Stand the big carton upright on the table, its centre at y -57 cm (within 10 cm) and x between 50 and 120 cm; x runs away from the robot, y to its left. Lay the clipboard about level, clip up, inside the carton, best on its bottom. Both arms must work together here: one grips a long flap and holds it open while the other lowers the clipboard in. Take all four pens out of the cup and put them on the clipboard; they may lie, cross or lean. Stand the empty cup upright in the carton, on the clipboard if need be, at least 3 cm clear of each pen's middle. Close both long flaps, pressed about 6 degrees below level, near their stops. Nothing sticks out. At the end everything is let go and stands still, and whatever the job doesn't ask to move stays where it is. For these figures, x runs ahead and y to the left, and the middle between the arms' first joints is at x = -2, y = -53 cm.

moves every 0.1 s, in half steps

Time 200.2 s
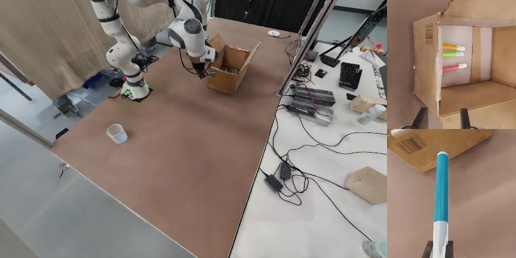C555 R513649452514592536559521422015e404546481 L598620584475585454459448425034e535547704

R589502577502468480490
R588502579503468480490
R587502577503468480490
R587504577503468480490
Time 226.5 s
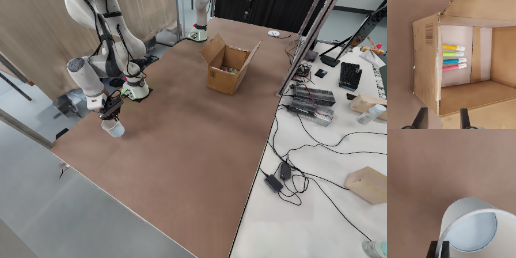C555 R387675388502600501442502419007e382545489 L598620584475585454459448425034e535547704

R489474506498504505493
R489490506498504507493
R489494504498504507493
R489494504498504507493
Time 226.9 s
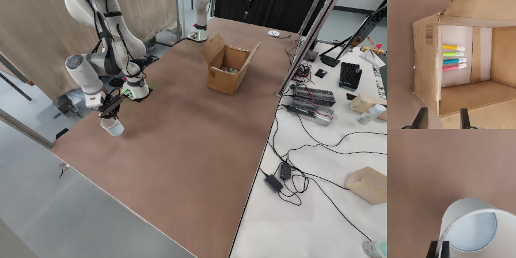C555 R387673389501600501441502419007e382545491 L598620584475585454459448425034e535547704

R491496503
R495496504
R499498504
R501498504
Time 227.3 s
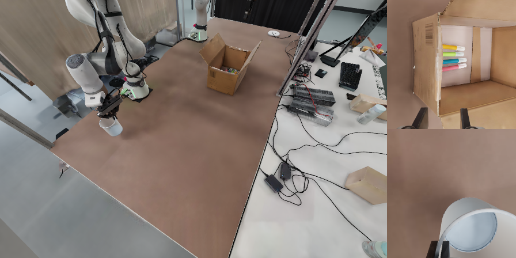C555 R386673389499600500440500420007e382545491 L598620584475585454459448425034e535547704

R501500504
R501500504
hold
hold
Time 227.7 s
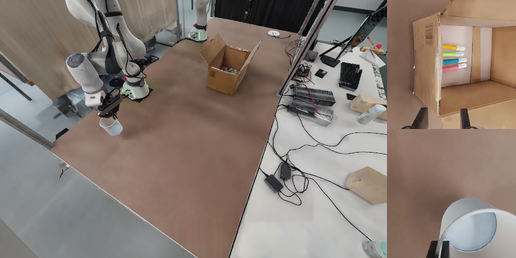C555 R386672389500600500440500420007e382545492 L598620584475585454459448425034e535547704

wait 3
R527488505
R553476511500498500493
R576464517
R592458520
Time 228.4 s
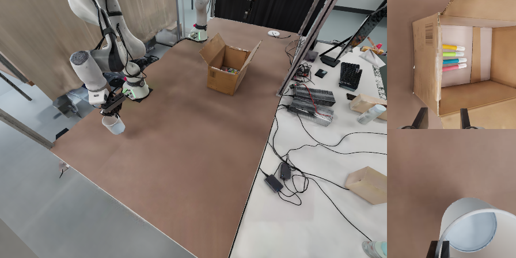C555 R392670390498600500441499419007e382546495 L598620584475585454459448425034e535547704

R599456522499498498493
R600456524
R602458525501498496493
R602458525500498494493
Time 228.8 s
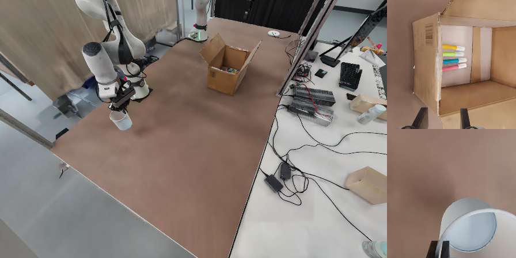C555 R404663393497600499442498419007e381546500 L598620584475585454459448425034e535547704

R604458525502498493493
R604456523502498493493
R605454522502500495493
R604452518
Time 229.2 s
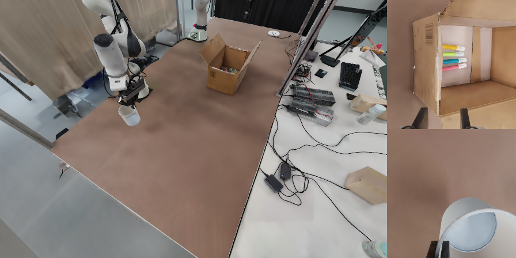C555 R417658397498600498443497418007e380547504 L598620584475585454459448425034e535547704

R606452518
R606452518504498494493
R606454518504498494493
R607454519505498496493
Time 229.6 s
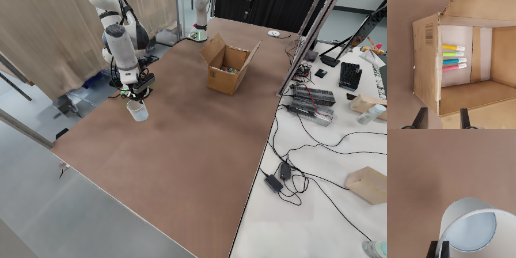C555 R430651400498600498443497418007e380547504 L598620584475585454459448425034e535547704

R607456521505498496493
R610458523505498496493
R611460524505498496493
R613462526507498495493
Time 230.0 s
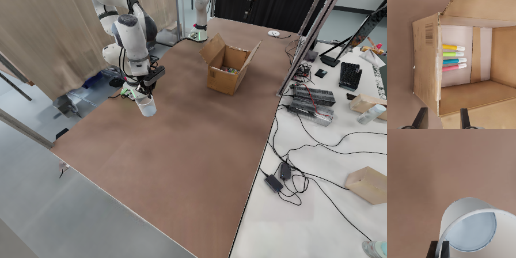C555 R442645404498600497444496417007e381547504 L598620584475585454459448425034e535547704

R613464526507498495493
R614466527508498497493
R614470527508498497493
R614472529508498497493
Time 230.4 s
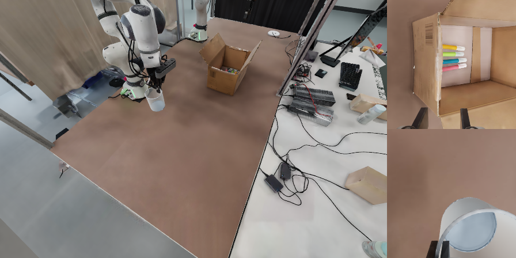C555 R454640407498600496445496417007e382547503 L598620584475585454459448425034e535547704

R616474533509498497493
R617474537509498497493
R615476538509498497493
R617478541509498497493
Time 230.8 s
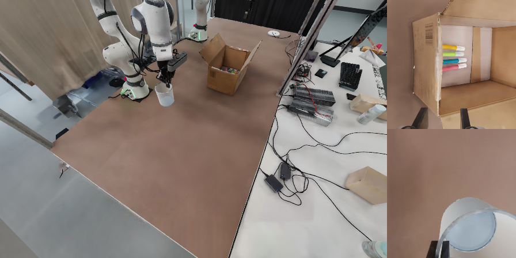C555 R468635413499600496446496416007e385546500 L598620584475585454459448425034e535547704

R615480544510498499493
R616482546510496499493
R615484550510496499493
R617486554510496499493
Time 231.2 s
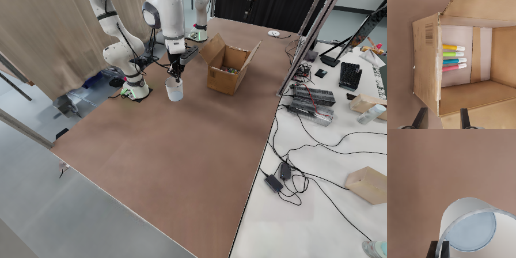C555 R479632418499600496447496415007e389545498 L598620584475585454459448425034e535547704

R613488555510498499493
R613490560510498499493
R611494562510498499493
R610496565510498499493
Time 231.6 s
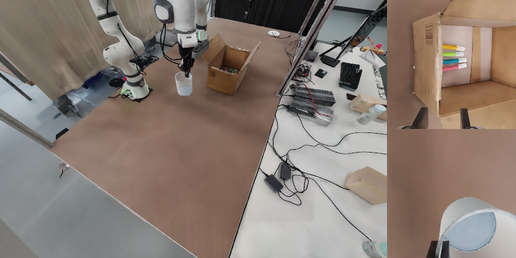C555 R493630427499600495448495415007e393545494 L598620584475585454459448425034e535547704

R609500567510498499493
R608502570510498499493
R604502571510496499493
R603504574510496499493
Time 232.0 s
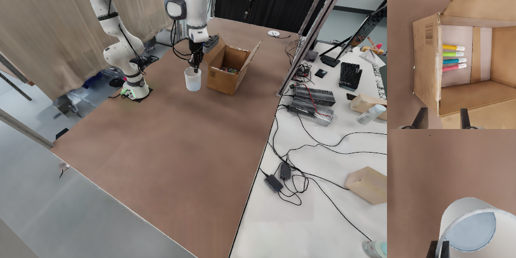C555 R505629436500600495448496414007e398545492 L598620584475585454459448425034e535547704

R601504575511496500493
R600506573511498500493
R599506575509498501493
R597506576509498501493
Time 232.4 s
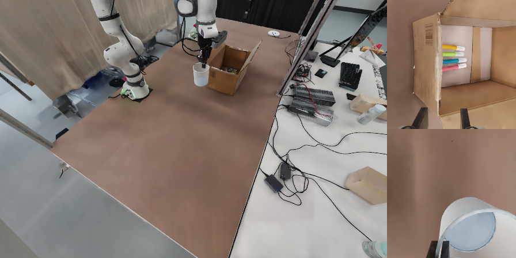C555 R516629446501600497449498414007e403545489 L598620584475585454459448425034e535547704

R594506575507498502493
R591506578507496502493
R590508580507496502493
R586508582507498502493
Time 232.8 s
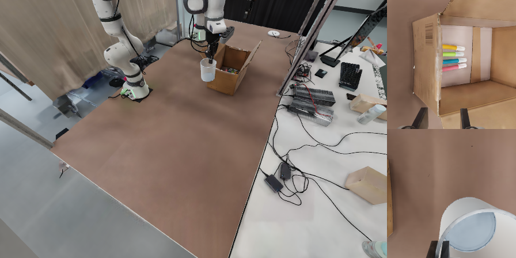C555 R526629457501600497450498414007e409546486 L598620584475585454459448425034e535547704

R585508584506498504493
R584508587506498504493
R582510588508498504493
R579510591508498504493
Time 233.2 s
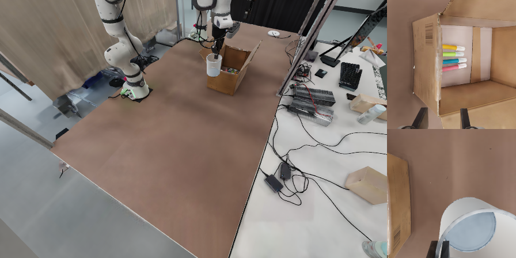C555 R535628468501600497450498413007e415548483 L598620584475585454459448425034e535547704

R577512591508498504493
R575512592508498504493
R572512595508498504493
R569512599506500504493
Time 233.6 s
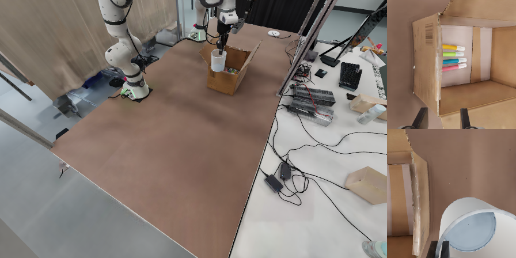C555 R543628480501600497451498413007e422550482 L598620584475585454459448425034e535547704

R567512599506500504493
R566512602506500504493
R566514602508498504493
R566516602508498504493
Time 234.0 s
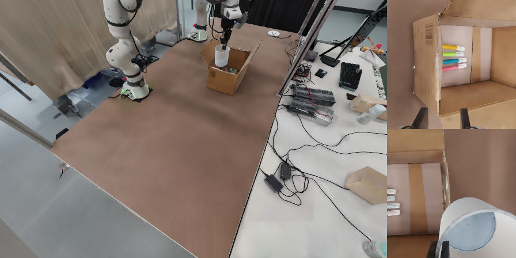C555 R550628493501600497451498413007e429554482 L598620584475585454459448425034e535547704

R564522602506500504493
R564526602506500504493
R561532601506500504493
R556554591506500504493
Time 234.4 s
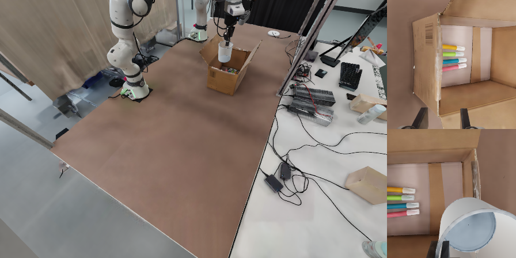C555 R556628505502600497450498413007e436557483 L598620584475585454459448425034e535547704

R551578577506500506493
R542592566506500506493
R536606549506500504493
R532614535
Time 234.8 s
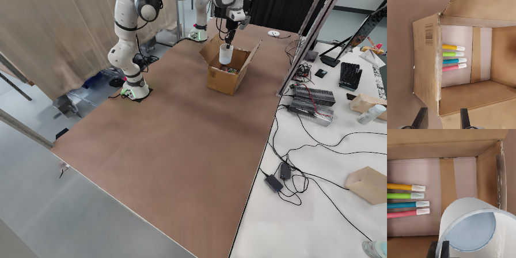C555 R560639514500600498450499413007e444563484 L598620584475585454459448425034e535547704

R526618525
R517622517
R510624516
R505624515
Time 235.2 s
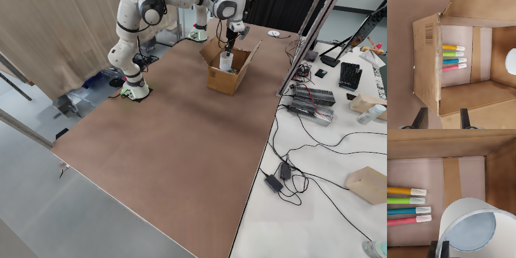C555 R562653514500600499450499413007e447566483 L598620584475585454459448425034e535547704

R503626516
R502626516
R502626516
R502624516
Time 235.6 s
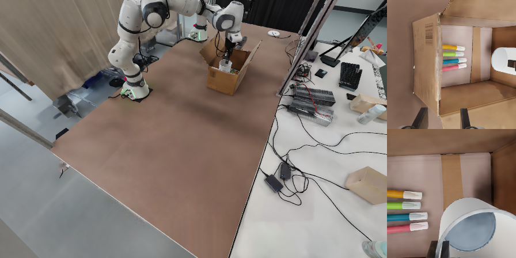C555 R562667514500600500450500413007e450569483 L598620584475585454459448425034e535547704

R502616516
R502604516
R501592515
R501574515
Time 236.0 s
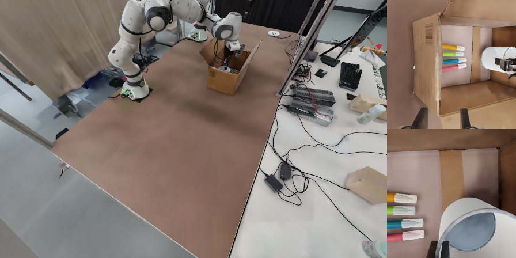C555 R562679514500600500450500413007e453572483 L598620584475585454459448425034e535547704

R501564515
R501558515
R501554515
R501552515
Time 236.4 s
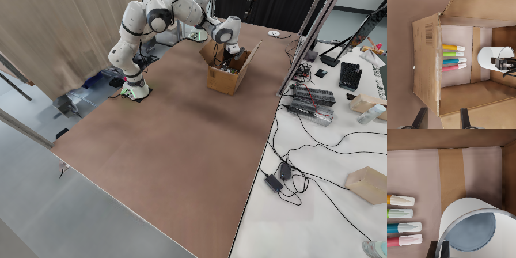C555 R563683514500600500450500413007e455574483 L598620584475585454459448425034e535547704

R501548515
R501548515
R499550515
R499552515
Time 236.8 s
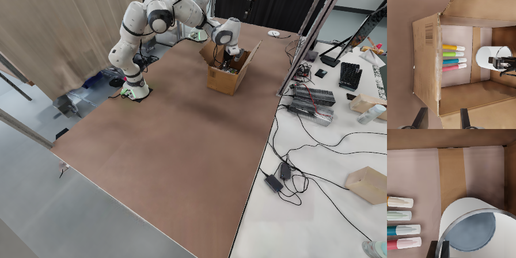C555 R563686514500600500450500413007e455574483 L598620584475585454459448425034e535547704

R499546515
R498540513
R498534513
R498532513
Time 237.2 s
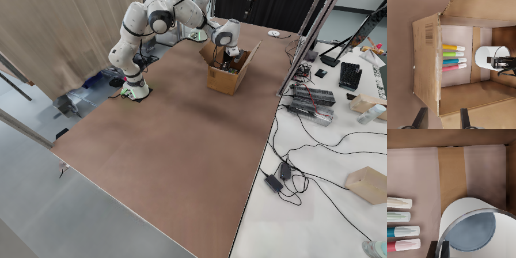C555 R563687514500600500450500413007e456575483 L598620584475585454459448425034e535547704

R498532513e511516502
R498532513
R498528513
R498520513
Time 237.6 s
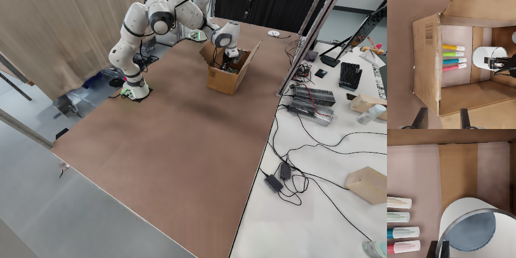C555 R563690515500600499450499413007e457576483 L598620584475585454459448425034e535547704

R501510508
R499508504
R499508504
R499508504
R499508504503500501523 L517508488497500499465
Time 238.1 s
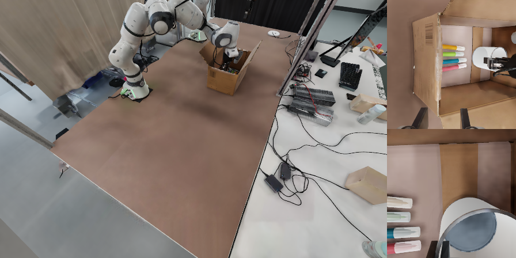C555 R563690516500600499451499413008e457576483 L598620584475585454459448425032e535547704

R499508504503500501523 L531514474497498497465
R499478504503500501522 L548522462496498495469
R501440502500500500513 L558526454495500493479
R500402500 L562526448495500493488
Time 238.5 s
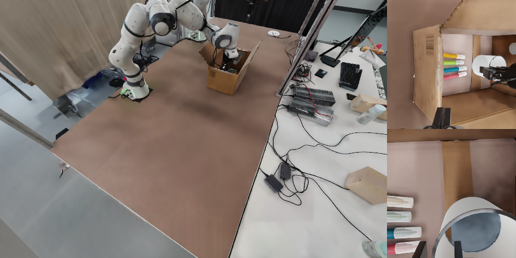C555 R563691517500600500451500413030e457577483 L604622581477585452460447425001e540548702

R493378498 L563526446495500491500
R479366495 L563524444495500491500
R468364492 L561522444497500491500
R459368491 L562522446497498492500
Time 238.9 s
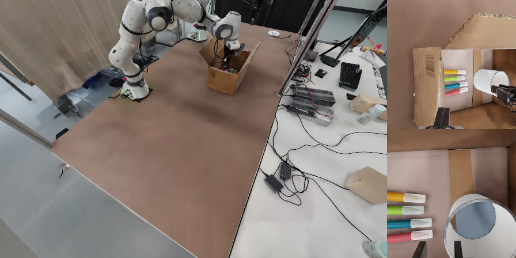C555 R563677518502600500450500414030e453572484 L612626575480585451457447427000e548551699

R454372491 L563520446497498492500
R450376490 L565520445495496493500
R448380491501496504500 L565522445495496493500
R442382491501496504500 L566522447495496493500
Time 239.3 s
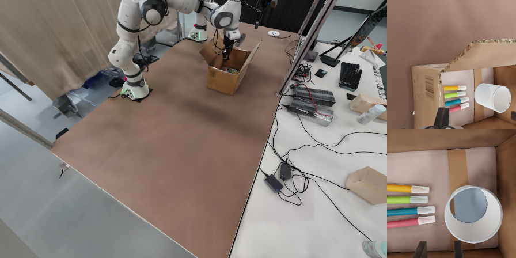C555 R561662519502600500449501414030e447566485 L619630568483584449456447428000e556555695

R437384490501494504500 L566522447497496492500
R430388493501494504500 L568522446497494492500
R422392496503494503500 L568522446497494492500
R413400499504496501500 L567522444497494492500
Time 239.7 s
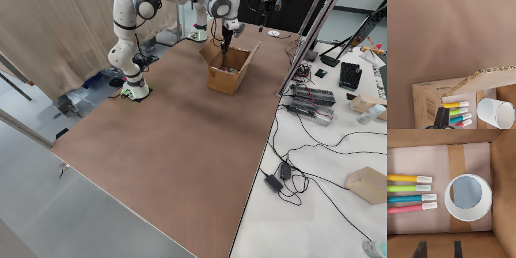C555 R556648520502600502449503414030e440560486 L627634562486584447454447429000e562560691

R403406501506496500500 L568522446497494492500
R391420503506496498500 L565522443495494493500
R382430504508494497500 L564520441495494493500
R377444506509494495500 L554520436495494493500
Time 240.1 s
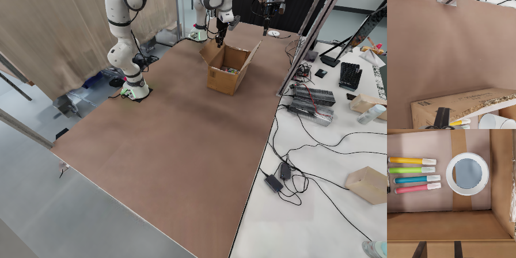C555 R545638524503600508449508414030e428553487 L634637556488583445454447429000e568566686

R375456506509496490500 L546520433497494492500
R375470506511496488500 L532518429498494494500
R375480506511498488500 L521516429498496494500
R375486506510498486500 L511512430499496496500
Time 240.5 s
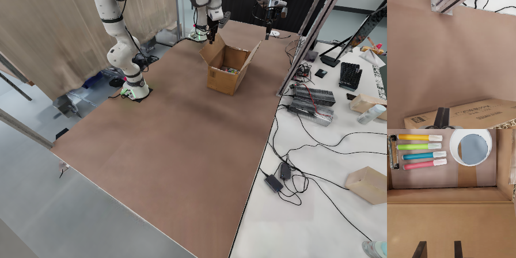C555 R531634529505598517450517415030e411547492 L636640547490582444453447430000e571572680

R376488504510498486500 L504508433499494496500
R382494502510498486500 L499506437499494496500
R384498503509498484500 L494504441501494497500
R398516505509498484500 L491504444501494497500
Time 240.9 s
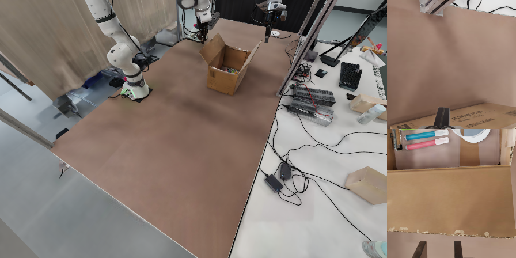C555 R517635532510597524451525417030e394545498 L633642538490582444453447430000e572576674

R410532502508498487500 L491504446501494497500
R434526498504498488500 L499504460
R457532492503496490500 L500504464
R476532492502496493500 L503504467
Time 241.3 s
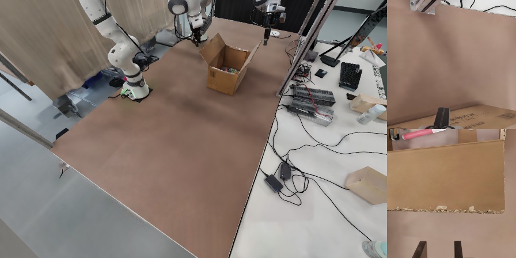C555 R509641533513596526451529418030e385546500 L630643532491582444453446430000e571579670

R485534493502496495500 L502502470
R488522496501496496500 L506502476
R493518498501494496500 L505500479
R494516502501494496500 L507500483
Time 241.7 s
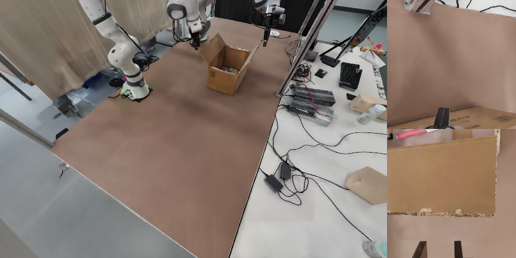C555 R508646532514596526451529418030e385546500 L628643529491582443453446430000e571581668

R497514503503494497500 L507500485
R497516503503494497500 L507502485
R497514503501494497500 L508502487
R497514503501494497500 L506502487
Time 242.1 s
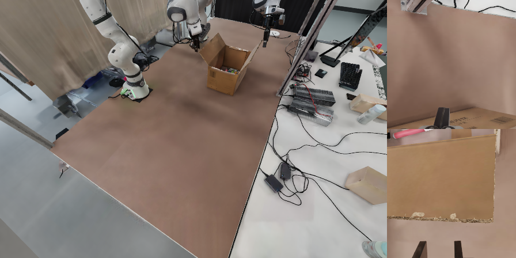C555 R508649531514596526451530418030e386546499 L627643527491582443453446430000e570582667

R498512505501494497500 L506502487
R498508505501494497500 L507500491
R498502505501494497500 L511500494
R498496505501496496500 L512500498
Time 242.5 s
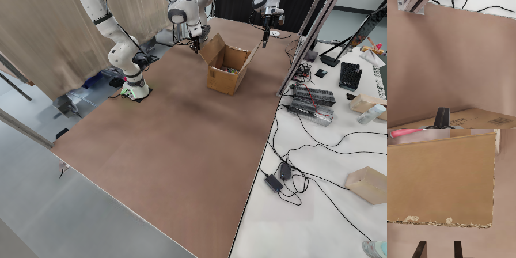C555 R508651531514596526451529418030e387545499 L626644525491582443453446430000e570583666

R498494505501496496500 L513500500
R496492506501494496500 L513500502
R496492506501494497500 L511500502
R495492504 L509500501
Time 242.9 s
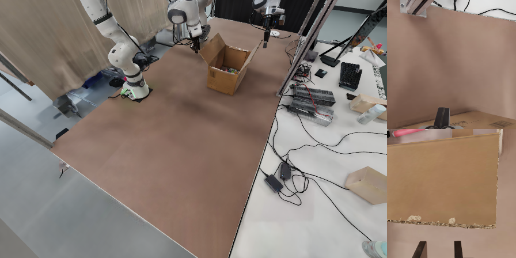C555 R508651532514595527452530418030e387545499 L627644525492582443453447430000e570584666

R494494502 L503500501
R496494499
R496496499
R495496498
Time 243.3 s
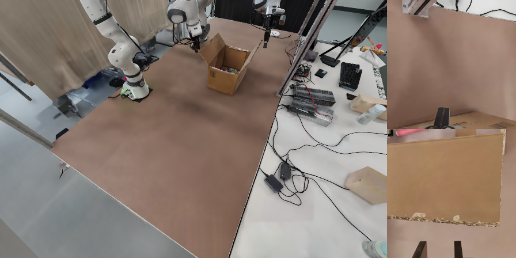C555 R508650532515595527454531417030e387546499 L628643525493582444454447429000e570584665

R495500498
R497500497
hold
hold
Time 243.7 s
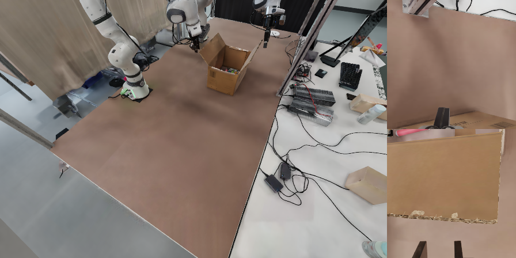C555 R507650532515595527454531417030e386546499 L628644525493583444454447429000e570584665

hold
R524496485501500502470 L479500514
R549490470500502500470 L458498525
R569474461500500500472 L437494537
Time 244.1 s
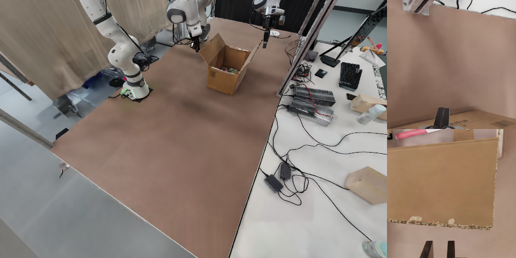C555 R509650530516595526453531417013e387546499 L626644525493583445453448428000e569583666

R581462459501500502482 L421484547
R567470472501498504492 L433480545
R567474474 L436482552
R567482472 L440488553
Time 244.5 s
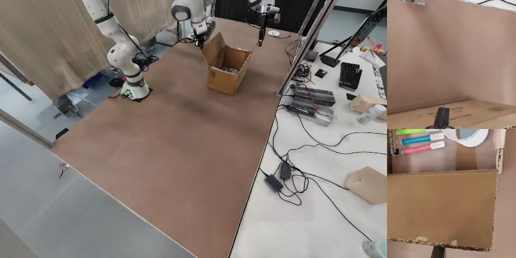C555 R517644526516595527453532418000e392545498 L618642528492583445453448429000e566576669

R566484470 L442494552499498503500
R555490476 L454498544
R551496477 L457500541501498502500
R546500479 L462502537503498503500
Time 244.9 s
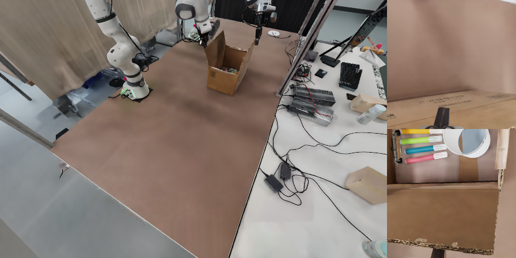C555 R522642523516595527453532418000e396545496 L613642532492584446453449428000e564571673

R543500478 L465502534
R541502479 L466502531503500503500
R538502480 L466502529
R536502481 L466500529504500505500
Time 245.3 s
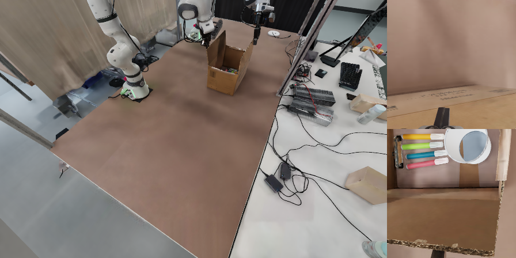C555 R526642521516595528453532418000e400545495 L611642533491585448453450427000e563570674

R536502481 L466500529504500505500
R536502481 L466500529506500504500
R531504485 L470498528
R525504487 L473498525
